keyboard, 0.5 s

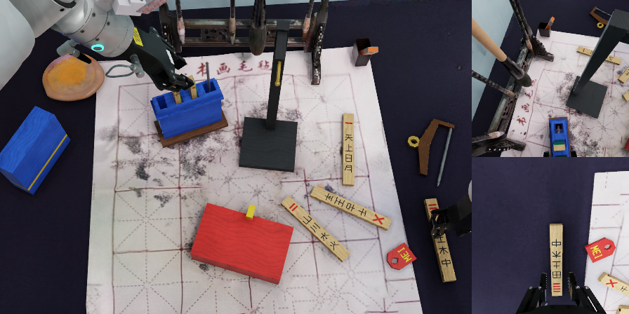R 315 764 228, -1 100 0, -100 -1 -8, 28. L -78 642 423, 46 87 19, 35 2 -94, 28. Camera 808, 0 91 41, 100 0 0

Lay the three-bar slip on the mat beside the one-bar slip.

R> z2 L> d3 f14 w2
